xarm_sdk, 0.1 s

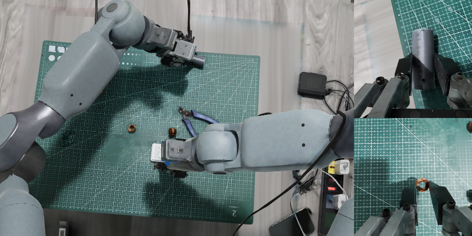R 300 40 44, -1 41 -91, 100 3 0, 17. L 585 -17 24, 5 -55 -83, -95 24 -21, 26. Camera 169 -5 1257, 20 1 -98, 7 -100 0
right.set_servo_cartesian([299.8, 40.0, 43.5, 179.9, -23.9, 92.0])
right.set_gripper_position(141)
left.set_servo_cartesian([585.2, -17.1, 23.5, -166.0, -30.8, -111.2])
left.set_gripper_position(217)

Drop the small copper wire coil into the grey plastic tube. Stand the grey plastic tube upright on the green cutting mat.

right.set_servo_cartesian([300.2, 41.1, 60.8, 179.8, -24.0, 92.2])
right.set_gripper_position(0)
left.set_servo_cartesian([586.8, -19.3, 55.1, -165.5, -30.9, -111.6])
left.set_gripper_position(0)
